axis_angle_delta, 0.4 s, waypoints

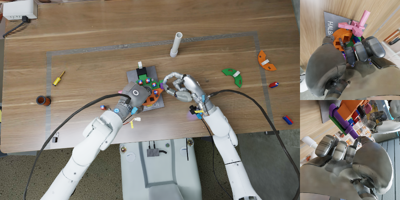R 521 -44 161, 19 96 -21, -98 18 -5, 0, tips -47 -158 228, -48 -160 227, -27 -142 136, -6 -143 132, 16 -145 128. L 473 46 87, 2 -1 -100, 93 -37 2, 32, tips -49 148 227, -49 191 228, -21 153 128, -1 156 123, 20 157 118. Camera 347 29 888, 16 -2 -99, -11 -99 0

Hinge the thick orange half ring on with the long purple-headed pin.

right position: -0.1 0.0 -1.1; rotation: -0.58 0.82 0.05 1.7
left position: 0.2 0.2 0.0; rotation: 0.15 -0.01 -0.99 1.5; gripper: 1.9; thumb: 0.0 0.0 0.0; index: 0.0 -0.1 0.0; ring: 0.0 0.0 0.0
